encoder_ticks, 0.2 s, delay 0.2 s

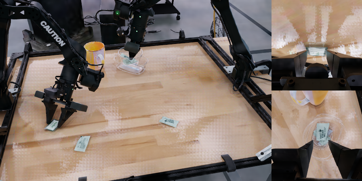R joints -22 121 98 -55 0 0, 171 -42 75, 8 19 -98, 92 -38 0, 41. L joints -2 110 51 -60 38 131, -118 275 14, -59 40 -70, -56 -83 0, 36. Camera -758 120 616, 78 -15 -61, -18 -98 0
1799,3425,3159,1426,2043,2050,41,2021,3300,2626,1369,2478,3541,36

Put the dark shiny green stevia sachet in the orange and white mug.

1803,3385,3216,1335,2041,2069,52,2037,3174,2693,1256,2440,3468,18
